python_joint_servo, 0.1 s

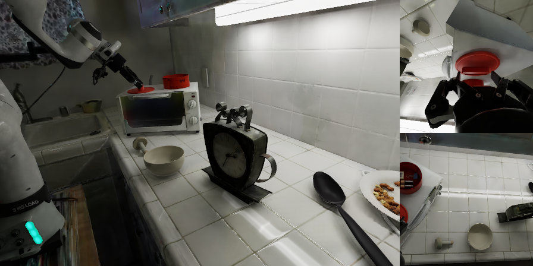R joints 2 -8 45 -129 -43 132 94, 464 337 219, 58 -21 -79, 33 94 0, 88. Camera 170 -694 381, 45 81 -37, 86 -51 -8
arm.servo_j([0.026, -0.146, 0.782, -2.250, -0.747, 2.298, 1.633])
arm.gripper.move(0.088)

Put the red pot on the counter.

arm.servo_j([0.038, -0.177, 0.775, -2.235, -0.695, 2.274, 1.587])
